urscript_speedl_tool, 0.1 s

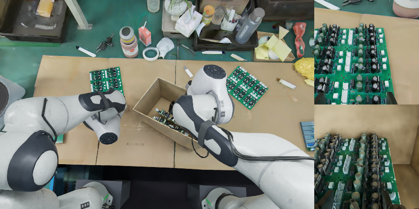R 101 878 183, -18 95 -24, 85 3 -53, 64. L -240 1023 348, -14 68 72, 98 0 19, 79. Camera 1073, 0 96 29, 100 0 0

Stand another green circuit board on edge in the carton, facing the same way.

speedl(in_tool([0.000, 0.000, 0.000, 0.00, 0.00, 0.00]), a=5) # right
rq_move(183) # right
speedl(in_tool([0.000, 0.000, 0.000, 0.00, 0.00, 0.00]), a=5) # left
rq_move(27) # left
